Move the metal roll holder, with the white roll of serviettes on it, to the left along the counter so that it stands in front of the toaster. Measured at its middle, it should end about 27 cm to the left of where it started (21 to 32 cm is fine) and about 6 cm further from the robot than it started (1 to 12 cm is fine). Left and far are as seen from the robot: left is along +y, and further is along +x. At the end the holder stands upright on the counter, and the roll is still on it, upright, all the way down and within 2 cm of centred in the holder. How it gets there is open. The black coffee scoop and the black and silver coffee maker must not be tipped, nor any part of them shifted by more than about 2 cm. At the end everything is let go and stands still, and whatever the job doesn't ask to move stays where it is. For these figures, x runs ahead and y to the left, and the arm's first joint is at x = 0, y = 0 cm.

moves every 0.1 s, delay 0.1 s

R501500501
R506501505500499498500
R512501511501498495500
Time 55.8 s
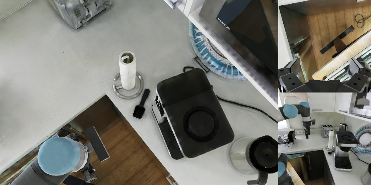C574 R458706257498600501550502413085

R521502519501497492500
R529503528502496488500
R537503537503495484500
R543503546503494481500
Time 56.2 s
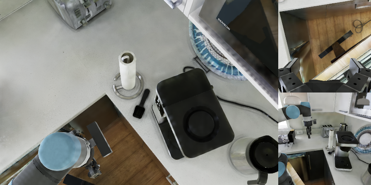C574 R462707261504600502552500414085

R547502555504493478500
R549502562505493476500
R550500570507493474500
R549498576508493472500
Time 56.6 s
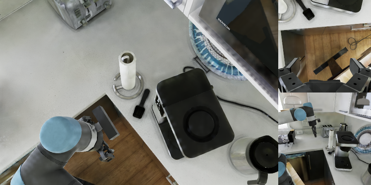C574 R474707273521598506555493417085

R545496581510494470500
R540495584511495469500
R533493586513496469500
R525492586514497469500
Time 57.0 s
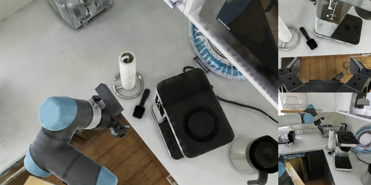C574 R485705292544589515557485419085

R517491583516498470500
R508491579517499471500
R500492573518500472500
R492493567519501474500
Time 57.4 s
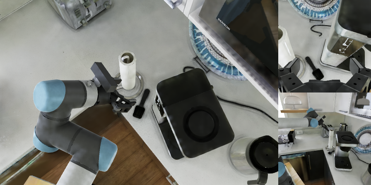C574 R491702312565572526555481418085

R485495559519502476500
R479497550520503478500
R474499542520504480500
R470502533520504482500
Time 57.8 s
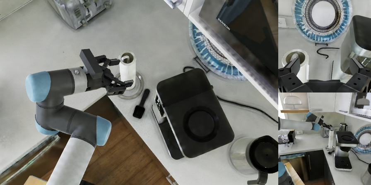C574 R489700327578551536550483415085

R469504525519505485500
R468507518518505487500
R470508512516504489500
R472510508514504491500
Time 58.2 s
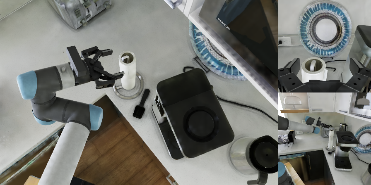C574 R482699334586534540545491411085

R475510504512503493500
R480510502509503495500
R485509501506502496500
R490507500504501498500
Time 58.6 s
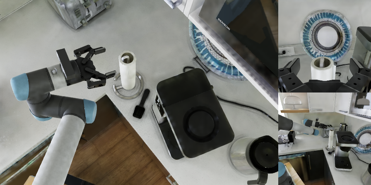C574 R476700336589523540542498409085

R494506500
R497505500
R498505500
R499505500
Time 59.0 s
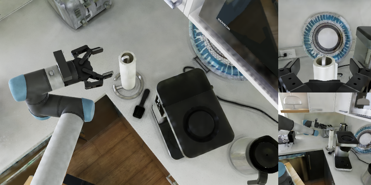C574 R474701336589521540541501409085

R499504500
R500503499
R500502499
hold
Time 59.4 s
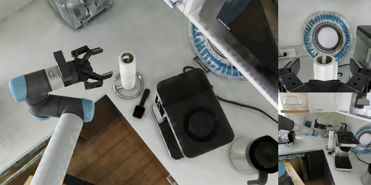C574 R474702336589521540541500409085

hold
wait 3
R514504508
R539514521
R553519528
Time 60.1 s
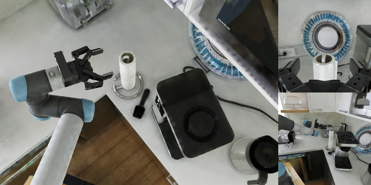C574 R475703336589521540541500409085

R547517525
R535512518
R521507511
R511503506
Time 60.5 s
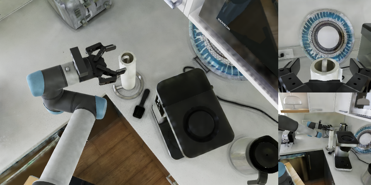C574 R486707342589521540541500409085

R505501503
hold
R498499499
R496498498
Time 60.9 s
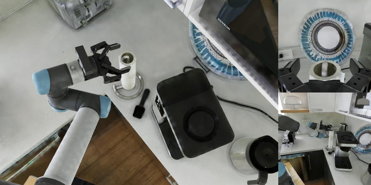C574 R488708343589521540541500409085

R496498498
R496499498
R497499498
R498499498
R499499499
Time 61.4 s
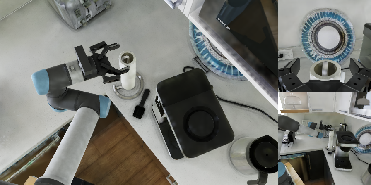C574 R488708343589521540541500409085

hold
hold
hold
hold
R500500500500500500460
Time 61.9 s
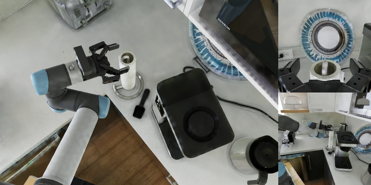C574 R487707343589521540541500409085

R500500500500500500460
R500500500500500500460
hold
R500500500500500500460
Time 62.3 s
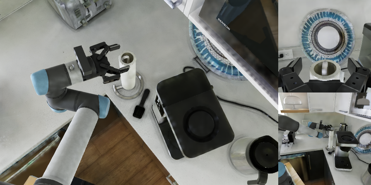C574 R487707343589521540541500409072

R500500500500500500460
R500500500500500500460
R500500500500500500460
R500500500500500500460
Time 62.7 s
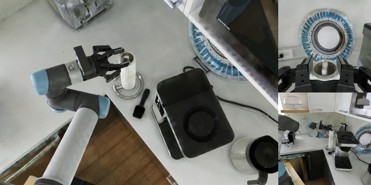C574 R487707343589521540541500409038

R500500500500500500467
R500500500500500500481
R500500500500500500491
R500500500500500500491
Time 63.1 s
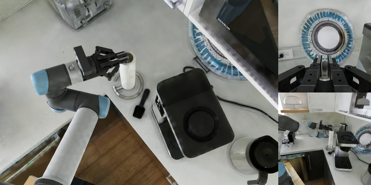C574 R487707343589521540541500409010

R500500500500500500491
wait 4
R500496500
R500491500
R500485500
R500479500
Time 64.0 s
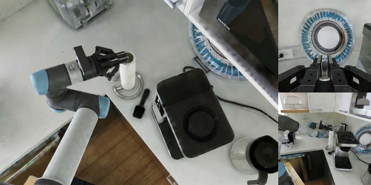C574 R487707343589521540541500409010

R501476500
R501480500
R500484500
R500489500
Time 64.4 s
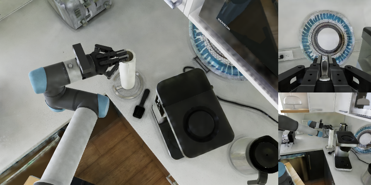C574 R487703343589521540541499409010

R500492500
R500494500
R501495500
R501495500
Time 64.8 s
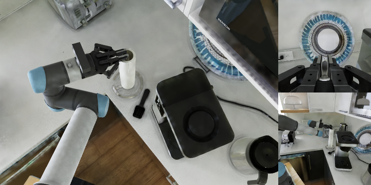C574 R487702343589521540541499409010

R500496500
R500498500
hold
hold
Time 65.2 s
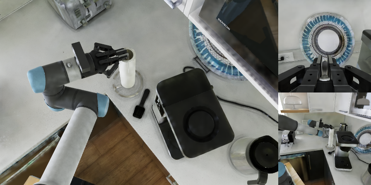C574 R487701343589521540541500409010

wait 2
R469502529500492500491
R393507585500473500491
R394508583499473500491
R407508571499477500491
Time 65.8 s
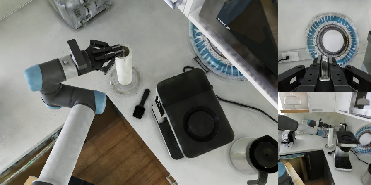C574 R480701350586521546547500412010

R352513590499466500491
R380512569499473500491
R402511554499479500491
R394512550499478500491
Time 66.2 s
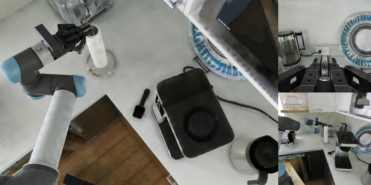C574 R452702369573521566567501426010

R423510534499484500491
R443509525499488500491
R464508515499493500491
R481507509499496500491
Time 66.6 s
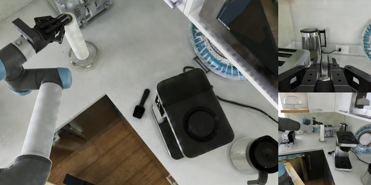C574 R433703379563521575577501436010

R490507505
R495506503
R499505501
R502503500
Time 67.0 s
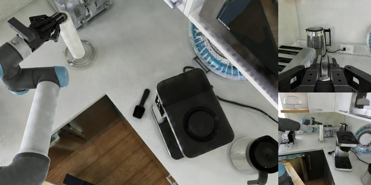C574 R428704380560521577579500438010

R503501499
R503500499
R503499499
R503499499
R503500499
R502499499
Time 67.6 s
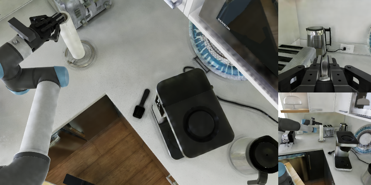C574 R429705381561521577579500438010

hold
hold
hold
hold
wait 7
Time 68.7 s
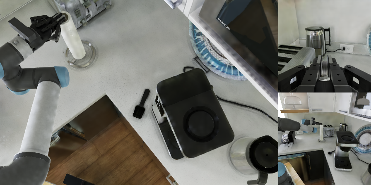C574 R429705380561521577578500438010

R500502500
R500503500
R500504500
R499504500
R499505500
R500506500
R500506501
R500507501
R499507501
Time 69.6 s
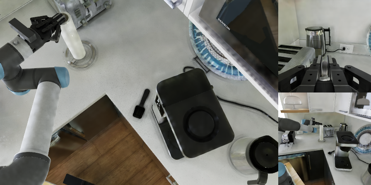C574 R429705380561521577578500438010

R499509501
R499510501
R500510501
R500509502
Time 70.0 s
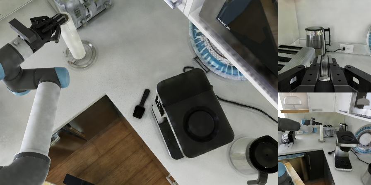C574 R429705380561521577578501438010

R500508502
R499508502
R499507502
R499507502
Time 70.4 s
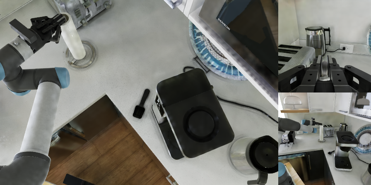C574 R429706380561521577578500438010

R500505501
R500503501
hold
hold
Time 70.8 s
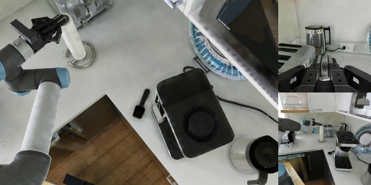C574 R429707380561521577578500438010

hold
R500500500500500500540
R500500500500500500540
R500500500500500500540
R500500500500500500540
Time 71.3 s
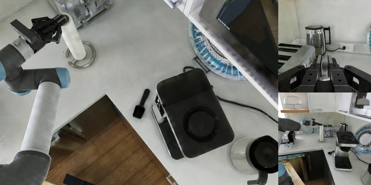C574 R429707380561521577578500438014

R497495497500500500540
R495490494500500500540
R493486491500500500540
R492481488500500500536
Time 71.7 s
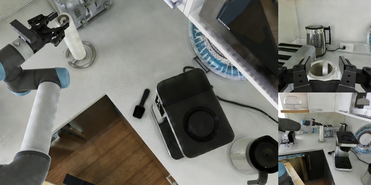C574 R429707380561521577578500438050

R493483490500500500534
R492482488500500500526
R491482487501500500513
R490481485
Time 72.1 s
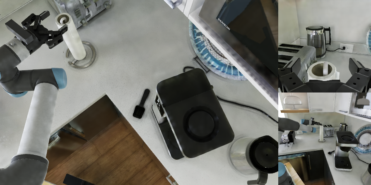C574 R426704378561522577578500438085

R489481483
R489480482
R488480482
R488480482
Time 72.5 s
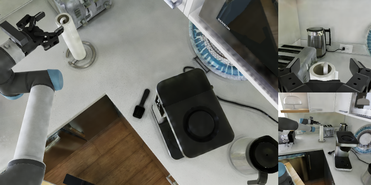C574 R424701375561521577579500438085

R491484486
R494487490
R497491493
R499493495
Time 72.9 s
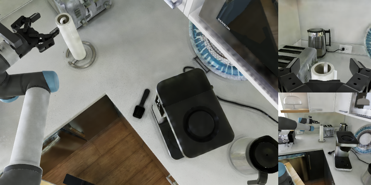C574 R422698372561521577579500438085

R500494496
R500494497
R500495498
R500496498
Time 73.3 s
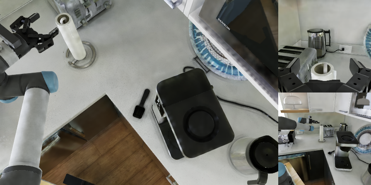C574 R422697371561521577578500438085

R500498499
hold
hold
hold
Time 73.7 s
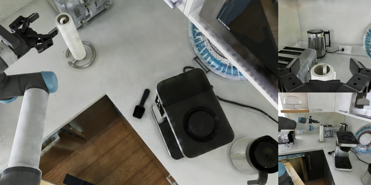C574 R422696371561521577578500438085

hold
hold
hold
hold
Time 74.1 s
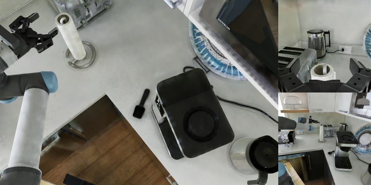C574 R422696371561521577578500438085

hold
hold
hold
hold
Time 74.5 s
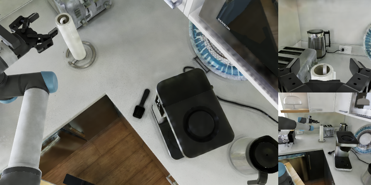C574 R422696371561521577578500438085

hold
hold
hold
